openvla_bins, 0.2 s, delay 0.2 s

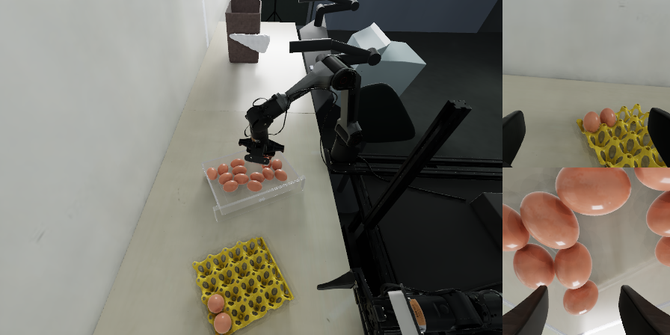R 44 -47 904, 11 44 89, -96 -18 21, 54. L 148 279 437, -99 11 7, -4 -78 62, 98. Camera 736, 0 -67 -75

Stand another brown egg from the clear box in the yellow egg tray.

132 136 141 130 130 125 128 128 128 128 128 128 128 255
